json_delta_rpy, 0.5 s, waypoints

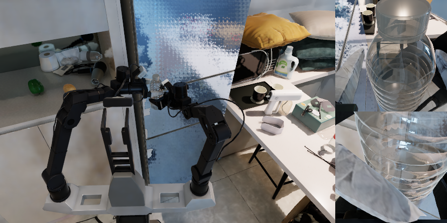R 310 -129 383, 67 71 -24, 73 -69 0, 62. L 308 -146 442, 24 -96 -16, -97 -24 0, 87. Camera -597 -147 1118, 73 -3 -68, -5 -100 0

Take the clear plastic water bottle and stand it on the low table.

{"right": {"position": {"x": 0.3, "y": 0.3, "z": 0.6}, "rotation": {"roll": 0.4, "pitch": -0.4, "yaw": -0.1}, "grip": 0.20}, "left": {"position": {"x": 0.0, "y": 0.6, "z": -1.9}, "grip": 1.00}}
